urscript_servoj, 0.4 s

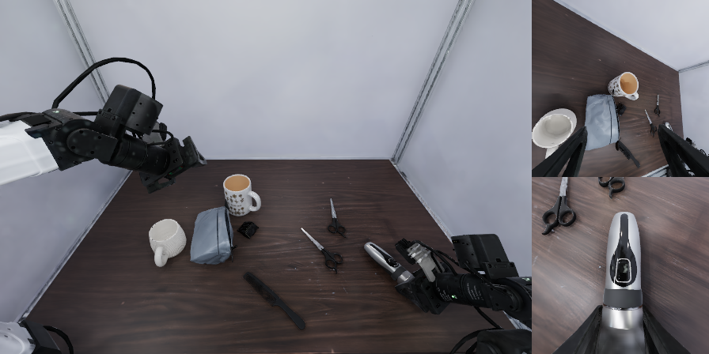R joints 2 42 10 -28 -17 -25, 181 -344 18, 47 31 -83, 53 -85 -1, 44. L joints -33 82 78 -42 -4 -50, 341 192 251, 62 -32 -72, 14 -86 50, 86. Camera -87 6 578, 78 0 -63, 0 -100 0
servoj([0.0396, 0.7392, 0.1816, -0.4829, -0.2903, -0.4286]) # right
rq_move(131) # right
servoj([-0.5827, 1.4346, 1.3629, -0.7367, -0.0779, -0.8721]) # left
rq_move(13) # left

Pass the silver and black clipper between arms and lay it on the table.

servoj([0.0580, 0.6917, 0.2927, -0.6788, -0.2700, -0.4128]) # right
rq_move(255) # right
rq_move(14) # left
